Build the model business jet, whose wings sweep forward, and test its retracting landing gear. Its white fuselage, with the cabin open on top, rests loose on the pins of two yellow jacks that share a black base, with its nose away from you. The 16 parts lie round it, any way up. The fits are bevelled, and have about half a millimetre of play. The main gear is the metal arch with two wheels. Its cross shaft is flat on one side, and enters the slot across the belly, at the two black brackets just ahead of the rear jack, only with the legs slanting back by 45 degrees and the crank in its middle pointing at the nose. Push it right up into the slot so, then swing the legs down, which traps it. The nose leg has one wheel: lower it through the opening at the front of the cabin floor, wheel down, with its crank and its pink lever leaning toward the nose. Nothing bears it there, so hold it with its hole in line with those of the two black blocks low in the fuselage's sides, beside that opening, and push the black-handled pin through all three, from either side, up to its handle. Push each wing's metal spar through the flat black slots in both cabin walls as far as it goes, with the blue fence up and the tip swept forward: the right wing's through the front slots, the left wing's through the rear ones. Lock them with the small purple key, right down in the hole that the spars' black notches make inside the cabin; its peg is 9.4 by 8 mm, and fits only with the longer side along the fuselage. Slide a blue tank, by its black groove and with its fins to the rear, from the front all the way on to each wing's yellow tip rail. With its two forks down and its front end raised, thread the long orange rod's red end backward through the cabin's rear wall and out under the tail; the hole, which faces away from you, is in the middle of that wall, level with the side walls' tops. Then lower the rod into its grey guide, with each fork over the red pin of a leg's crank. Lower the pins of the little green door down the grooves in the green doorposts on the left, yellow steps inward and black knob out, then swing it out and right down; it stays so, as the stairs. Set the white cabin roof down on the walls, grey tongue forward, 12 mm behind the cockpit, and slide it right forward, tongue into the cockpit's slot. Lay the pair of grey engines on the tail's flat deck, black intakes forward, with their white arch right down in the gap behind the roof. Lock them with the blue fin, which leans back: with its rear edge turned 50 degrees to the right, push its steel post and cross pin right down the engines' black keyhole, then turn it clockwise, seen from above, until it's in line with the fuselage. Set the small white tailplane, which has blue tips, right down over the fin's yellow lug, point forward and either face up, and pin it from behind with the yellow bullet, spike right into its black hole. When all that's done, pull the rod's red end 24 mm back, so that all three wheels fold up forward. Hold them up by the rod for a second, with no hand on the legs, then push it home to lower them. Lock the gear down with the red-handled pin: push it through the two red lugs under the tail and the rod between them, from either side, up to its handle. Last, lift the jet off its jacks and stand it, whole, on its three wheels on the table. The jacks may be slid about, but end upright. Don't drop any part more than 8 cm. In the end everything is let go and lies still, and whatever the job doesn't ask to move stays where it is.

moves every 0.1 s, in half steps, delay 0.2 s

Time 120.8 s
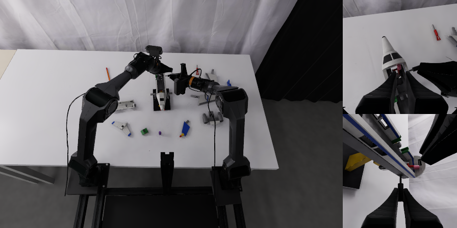C560 R505705425426535558497413549008 L488690423525581553596489473015

L499502486
L501500487
L501500487
L500498492
